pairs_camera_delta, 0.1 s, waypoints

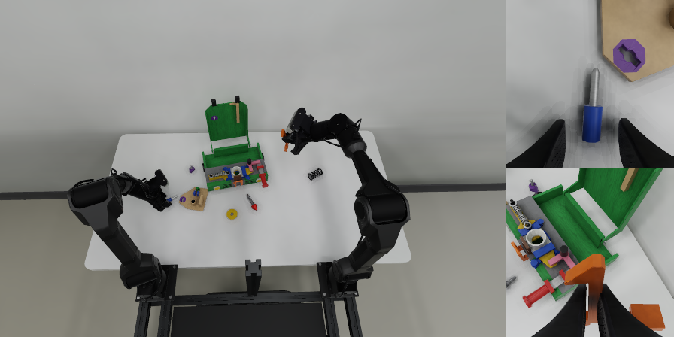R 115 -106 895, -61 4 79, 41 -84 36, 7. L -347 126 1049, 33 36 87, 57 66 -49, 35. Camera 991, 1 -50 -87

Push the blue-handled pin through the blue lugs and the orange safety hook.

R: position x=+0 y=+0 z=-1 rotation rx=+0.0 ry=+0.0 rz=+0.1 grip=-7 | L: position x=+2 y=+0 z=+2 rotation rx=-0.1 ry=+0.3 rz=+1.1 grip=+1
